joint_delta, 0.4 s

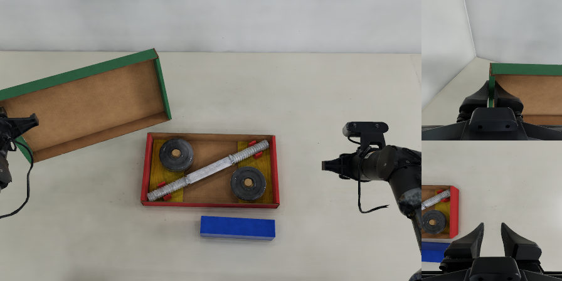R joints -7 82 -49 7 42 -12, 306 -325 142, 33 1 -94, 1 -100 -1, 36. L joints 21 79 -42 -11 -4 13, 375 456 233, 82 35 -46, 38 -93 -3, 8. Camera 11 0 909, 42 0 -91, 2 -100 1

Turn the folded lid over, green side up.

L377626404520371457492
